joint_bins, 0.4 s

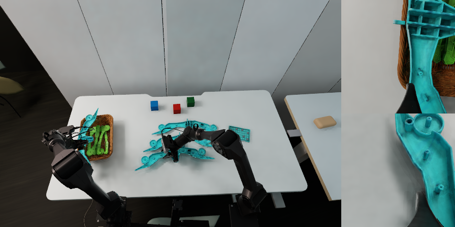R joints 34 132 -79 62 41 -113, 285 77 35, -16 64 -75, 98 19 -5, 37. L joints 44 104 -70 -14 54 39, 296 529 151, 19 -3 -98, 18 -98 6, 53. Camera -147 49 1095, 56 -2 -83, -6 -100 -2

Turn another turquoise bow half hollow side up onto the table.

128 129 128 128 128 128 0 128 128 128 128 128 128 133
